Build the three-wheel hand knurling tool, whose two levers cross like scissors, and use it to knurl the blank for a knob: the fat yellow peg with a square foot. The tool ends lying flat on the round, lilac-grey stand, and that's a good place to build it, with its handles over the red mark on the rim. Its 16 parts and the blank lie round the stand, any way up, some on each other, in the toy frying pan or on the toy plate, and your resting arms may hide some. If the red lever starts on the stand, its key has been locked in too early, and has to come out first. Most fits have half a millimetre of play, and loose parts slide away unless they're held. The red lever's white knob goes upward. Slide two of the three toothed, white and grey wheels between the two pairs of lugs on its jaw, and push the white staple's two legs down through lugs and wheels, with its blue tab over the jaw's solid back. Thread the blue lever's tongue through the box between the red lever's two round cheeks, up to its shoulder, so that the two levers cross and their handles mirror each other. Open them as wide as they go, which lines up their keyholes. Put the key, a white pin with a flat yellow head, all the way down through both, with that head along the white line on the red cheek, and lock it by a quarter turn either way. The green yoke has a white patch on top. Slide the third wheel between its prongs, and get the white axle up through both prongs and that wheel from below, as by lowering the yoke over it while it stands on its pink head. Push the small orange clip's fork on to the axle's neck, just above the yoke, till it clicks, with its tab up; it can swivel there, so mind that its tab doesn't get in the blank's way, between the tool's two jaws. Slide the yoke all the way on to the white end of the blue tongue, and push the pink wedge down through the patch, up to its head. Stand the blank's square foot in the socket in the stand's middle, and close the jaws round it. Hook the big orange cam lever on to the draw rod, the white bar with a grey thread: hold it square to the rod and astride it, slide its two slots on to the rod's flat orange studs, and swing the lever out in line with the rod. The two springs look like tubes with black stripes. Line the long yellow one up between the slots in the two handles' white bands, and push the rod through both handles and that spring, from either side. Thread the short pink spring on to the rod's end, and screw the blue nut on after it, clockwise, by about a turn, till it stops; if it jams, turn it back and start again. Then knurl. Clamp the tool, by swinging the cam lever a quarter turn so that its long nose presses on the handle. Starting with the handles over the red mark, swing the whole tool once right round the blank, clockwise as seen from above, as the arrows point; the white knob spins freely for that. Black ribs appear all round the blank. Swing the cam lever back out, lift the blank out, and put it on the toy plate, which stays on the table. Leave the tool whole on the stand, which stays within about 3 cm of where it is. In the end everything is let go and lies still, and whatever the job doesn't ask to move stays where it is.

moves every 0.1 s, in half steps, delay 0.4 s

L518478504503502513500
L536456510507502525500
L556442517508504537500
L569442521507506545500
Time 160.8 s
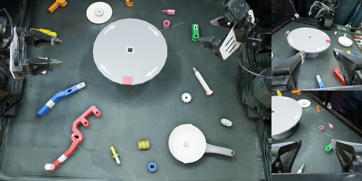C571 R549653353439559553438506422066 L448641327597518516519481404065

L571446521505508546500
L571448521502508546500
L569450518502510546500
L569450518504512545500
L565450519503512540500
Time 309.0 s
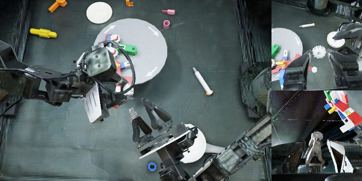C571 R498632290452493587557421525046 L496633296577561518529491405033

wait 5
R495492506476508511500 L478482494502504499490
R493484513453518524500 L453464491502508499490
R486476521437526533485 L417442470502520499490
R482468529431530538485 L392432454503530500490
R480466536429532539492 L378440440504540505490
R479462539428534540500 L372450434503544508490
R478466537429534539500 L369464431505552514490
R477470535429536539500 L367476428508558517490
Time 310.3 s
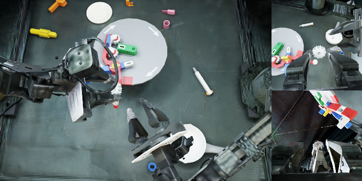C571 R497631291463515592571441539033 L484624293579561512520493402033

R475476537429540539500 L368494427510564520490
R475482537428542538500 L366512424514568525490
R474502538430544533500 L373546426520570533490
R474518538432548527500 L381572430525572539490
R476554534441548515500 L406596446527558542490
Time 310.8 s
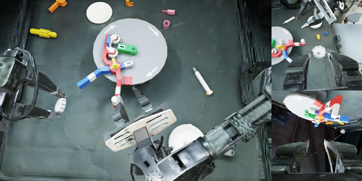C571 R492629298478554581592484536032 L455616278572568484478500402033

R477588530452546504500 L428610459530544543490
R483602521468534494500 L455610474529528538490
R489598511479524489500 L471600482526518533490
R492580506488514491500 L483580491521510527490
R496564508494510492500 L488562494516506521490
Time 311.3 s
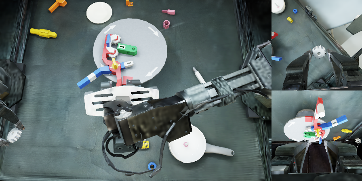C571 R487638305493583555600507502032 L432630265539587471435504425034

R499550516496506498500 L493538498508502514490
R501546524497506500500 L494520499503502508490
R500540530 L496510498
R502536529 L497508500
R502520519 L497506500
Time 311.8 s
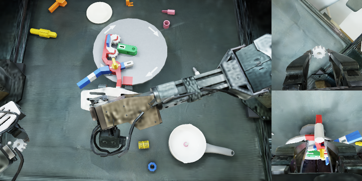C571 R486656306505587549600499493032 L428645263520596482428502431034

R503504513 L497508500
R500496507 L498506501
R499492506
R500490507
R500490507
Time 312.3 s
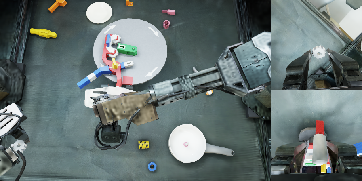C571 R486664310506587549600498492032 L428646262519596482427501431034

R499490506
R500490503
R500490503
R500494500
hold
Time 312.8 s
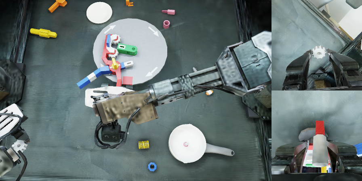C571 R487664311506588548600498491032 L428647263519597482427501431034

hold
hold
R502500499500500500467
R502500499500500500468
R500500500500500500482
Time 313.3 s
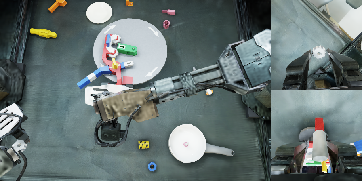C571 R487663311506588548600499490032 L428647263519597482427501431034

R499498498500500500489
R500498500500500500489
R500500500500500500489
hold
hold
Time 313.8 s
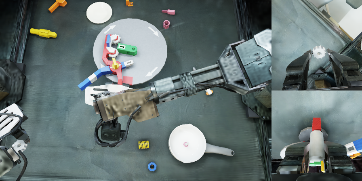C571 R487663311506588548600499490012 L428647263519597482427501431034

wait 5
L502474499495500494490
L503450500489500489490
L512408506479496479490
L523378510474494472490
L539368525475488471490
L550366535477482473490
L565374549483476475490
L575382558487472477490
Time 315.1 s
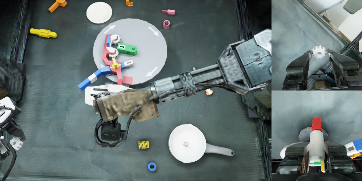C571 R487663311506588548600499490012 L429638263526593475428502431034

L585400568494470482490
L593416575499468488490
L600434582504466495490
L604446587504468499490
L602464588507470502490
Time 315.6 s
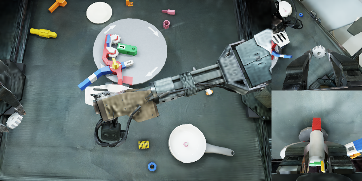C571 R487663311506588548600499490012 L443609275550582470443505418034

L601476586506472505490
L594488579505476506490
L588496576506480508490
L584506574504482509490
L582514574504484509490
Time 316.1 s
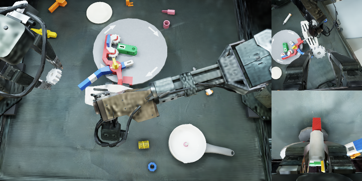C571 R487663311506588548600499490012 L466600294554583487464509407034

L585530578504486512490
L588542582504486515490
L583558582503488518490
L580568578503490520490
L568584569501492522490
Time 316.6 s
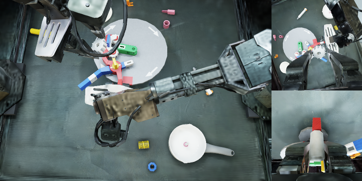C571 R487663311506588548600499490012 L485604311547588499476512404034

L560592562501492522490
L546600553500494523490
L537606545498496524490
L524606535497498525490
L517602525495498524490
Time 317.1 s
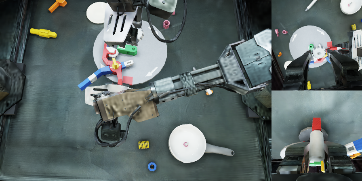C571 R487663311506588548600499490012 L503625328529595504481510402034

L507586515497500520490
L502574509498500517490
L497548502499500511490
L491534502498500507490
L488514504
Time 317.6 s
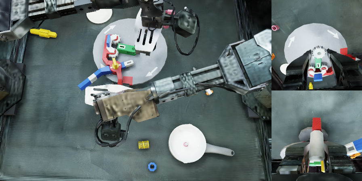C571 R487663311506588548600499490012 L508653336507600502481504402034

L484506505
L490492503
L493488500
L493488500
L493488500
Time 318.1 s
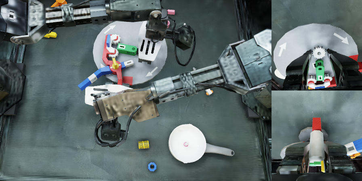C571 R487663311506588548600499490012 L506664336500600501481501402034

L493488500
L491490502
L496488501
L498490501
L500490500
L502490499
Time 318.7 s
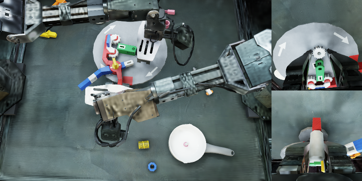C571 R487663311506588548600499490012 L506664336501600501481501402034

L502490499
L501490502
L501492502
L503494500
L502496499
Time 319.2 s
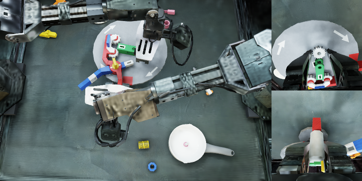C571 R487663311506588548600499490012 L505663337500600501481501402034

hold
hold
hold
hold
L496502498
L492500499501500504490
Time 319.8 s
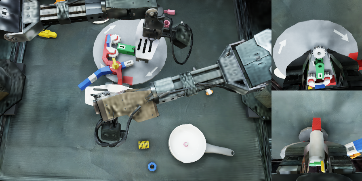C571 R487663311506588548600499490012 L505663337501600501481501402034

L491500502
L488500501499500506490
L488500501499500506490
L487498503500500507490
L491500504
L497498502
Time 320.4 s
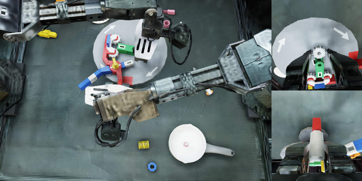C571 R487663311506588548600499490012 L504663337499600501481501402034

hold
hold
hold
hold
hold
